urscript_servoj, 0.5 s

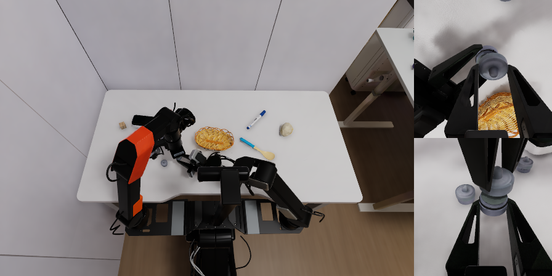R joints 63 132 -43 -79 1 2, 231 146 53, 43 89 -16, 90 -43 0, 25. L joints -35 112 -93 73 -1 -149, 238 158 89, -1 1 -100, 91 42 0, 29. Camera -167 38 937, 49 -1 -87, 0 -100 1
servoj([1.1080, 2.3040, -0.7516, -1.3845, 0.0160, 0.0309]) # right
rq_move(186) # right
servoj([-0.6074, 1.9483, -1.6297, 1.2788, -0.0145, -2.6072]) # left
rq_move(175) # left

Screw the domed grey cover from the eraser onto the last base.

rq_move(255) # right
servoj([-0.6173, 1.9460, -1.6107, 1.2627, -0.0218, -2.6117]) # left
rq_move(255) # left
